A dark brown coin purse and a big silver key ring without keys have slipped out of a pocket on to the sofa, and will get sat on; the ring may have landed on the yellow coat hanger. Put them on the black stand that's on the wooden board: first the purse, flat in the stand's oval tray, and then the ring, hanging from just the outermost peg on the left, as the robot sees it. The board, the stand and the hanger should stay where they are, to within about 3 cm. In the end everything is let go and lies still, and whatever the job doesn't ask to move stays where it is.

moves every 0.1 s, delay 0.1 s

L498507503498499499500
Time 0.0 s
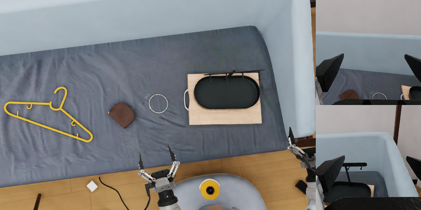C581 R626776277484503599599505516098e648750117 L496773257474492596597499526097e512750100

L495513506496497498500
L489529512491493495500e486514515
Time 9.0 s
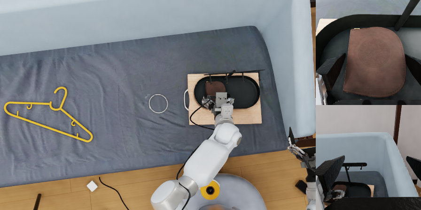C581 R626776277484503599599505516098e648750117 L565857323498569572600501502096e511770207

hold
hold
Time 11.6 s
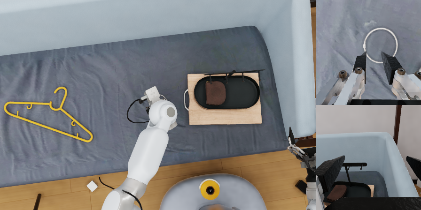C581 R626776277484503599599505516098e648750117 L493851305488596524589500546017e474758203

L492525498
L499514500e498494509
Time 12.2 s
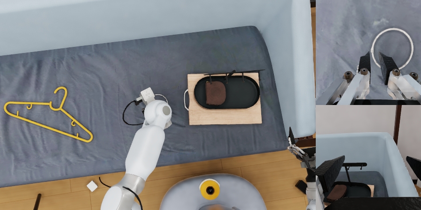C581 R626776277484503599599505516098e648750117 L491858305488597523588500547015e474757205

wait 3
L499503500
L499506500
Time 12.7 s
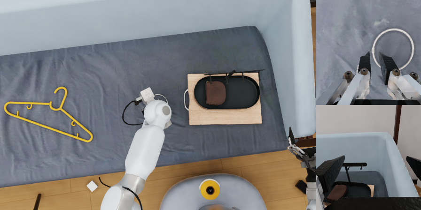C581 R626776277484503599599505516098e648750117 L491858305488597523588500547015e474757206

L500506500
L502506500e498493509
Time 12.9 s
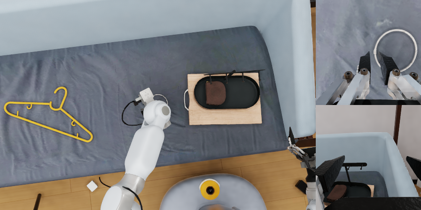C581 R626776277484503599599505516098e648750117 L490859305487597523588500547015e474756206

L502507501e497491510
L498506501
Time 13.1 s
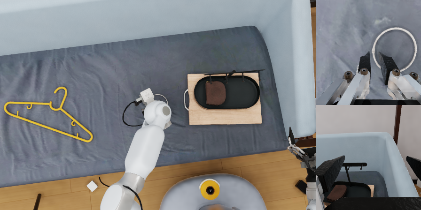C581 R626776277484503599599505516098e648750117 L491861305488597523588500547015e473755207

L498506500499500501500
L501507500
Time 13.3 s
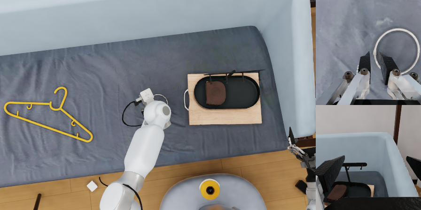C581 R626776277484503599599505516098e648750117 L490862305487597522588501547015e473755208

L503506501
L502506500e498494507
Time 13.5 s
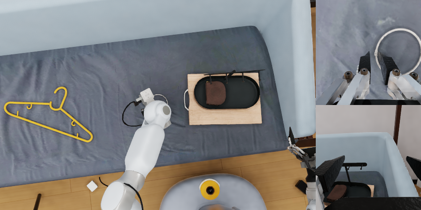C581 R626776277484503599599505516098e648750117 L490863305487597522588501547015e474755209

L501505501e497492508
L498504501
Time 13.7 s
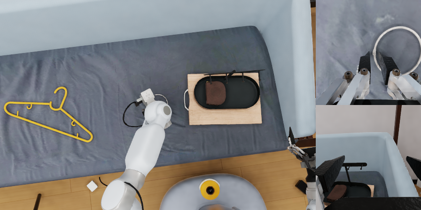C581 R626776277484503599599505516098e648750117 L491864305487597522588501547015e474754210

L499504500
L501504500
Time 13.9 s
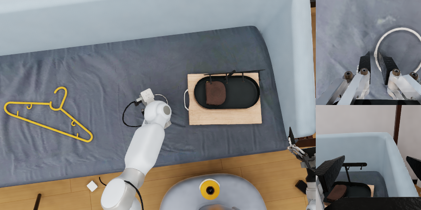C581 R626776277484503599599505516098e648750117 L490865305487597522588501547015e474753211

L500500500
L500500500
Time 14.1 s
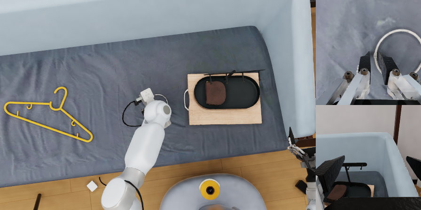C581 R626776277484503599599505516098e648750117 L490865306487597523588501547015e474753211

hold
hold
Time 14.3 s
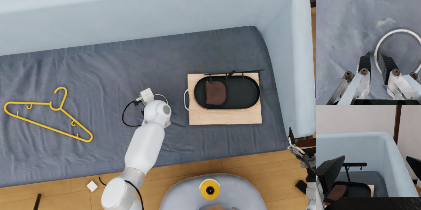C581 R626776277484503599599505516098e648750117 L490865306487597522588501547015e474753211

L501501500500500500495
L501501500500500500495
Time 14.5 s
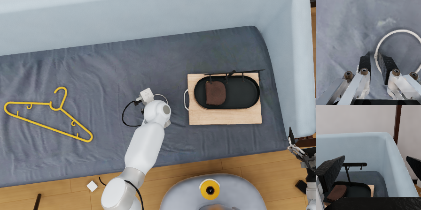C581 R626776277484503599599505516098e648750117 L490865306487597522588501547014e474753211

L502501500500500500495
L502501500500500500495
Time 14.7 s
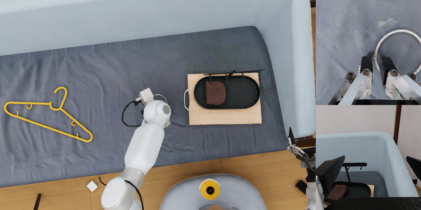C581 R626776277484503599599505516098e648750117 L490865306487597522588501547009e474753211

L502501500500500500495
L500500500500500500495
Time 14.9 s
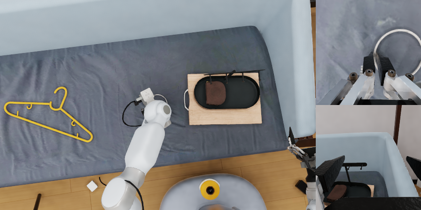C581 R626776277484503599599505516098e648750117 L490865306487597522588501547003e474753211

hold
hold
